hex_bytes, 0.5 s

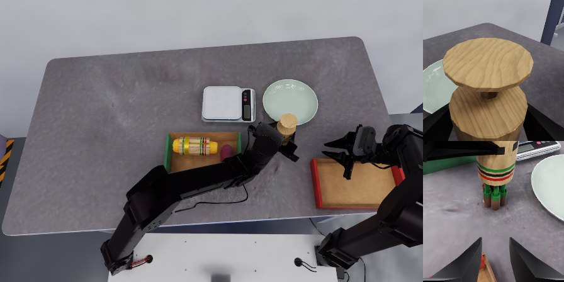R 316 767 305, -74 58 35, 42 0 91, 26. L 188 742 364, 62 29 73, 76 0 -65, 57. Camera 878, -5 91 41, 100 5 0

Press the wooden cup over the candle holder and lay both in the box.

800800800800800800B987587FD82D800800800797
